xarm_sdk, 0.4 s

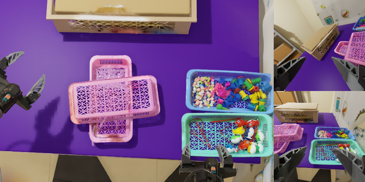R 255 -209 142, 80 11 -59, 13 -99 -1, 79. L 401 297 221, 83 -38 -41, -55 -69 -48, 79. Camera 133 -36 1343, 21 3 -98, 15 -99 0
right.set_servo_cartesian([254.6, -208.7, 142.4, -179.5, -53.6, 7.0])
right.set_gripper_position(850)
left.set_servo_cartesian([400.8, 297.3, 220.7, -130.2, -51.0, -81.2])
left.set_gripper_position(850)

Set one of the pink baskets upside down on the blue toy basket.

left.set_servo_cartesian([373.5, 291.7, 194.0, -118.7, -41.0, -101.2])
